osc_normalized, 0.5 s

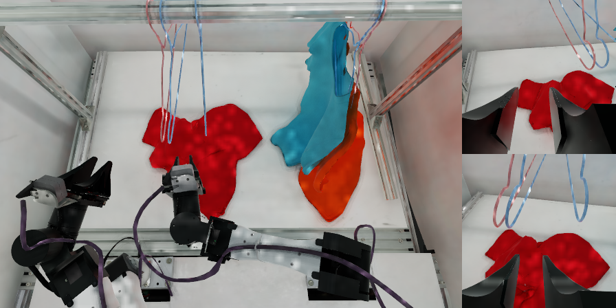R 271 142 273, 99 14 2, 14 -99 0, 28. L 245 329 319, 97 -22 10, -23 -97 7, 37. Camera 58 37 900, 35 -2 -94, -1 -100 1

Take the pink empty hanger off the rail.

[0.026, 0.194, -0.015, -0.020, -0.061, -0.060, 0.40, 0.012, 0.019, 0.004, 0.036, -0.031, -0.045, 0.21]
